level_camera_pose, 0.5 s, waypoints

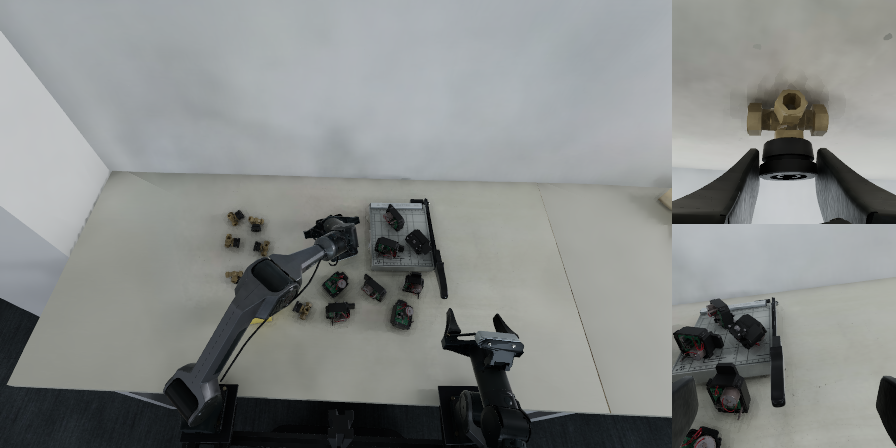R 302 787 262, 4 28 96, 99 13 -8, 99. L -31 931 603, -25 71 66, -94 -2 -33, 30. Camera 937, 0 84 54, 100 0 0
R575697315504528596599513492099 L492733401475571566406498467030

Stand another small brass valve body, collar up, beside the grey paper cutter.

L492733400475571566406498466045
